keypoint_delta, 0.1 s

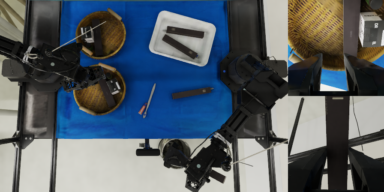R 227 785 -184, 35 92 -18, 45 0 89, 26. L -217 791 147, -1 100 1, 93 1 37, 26. Camera 958, 1 99 12, 100 -1 0

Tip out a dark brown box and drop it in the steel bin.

R501505491512499523489499477 L496497503498500498507501499
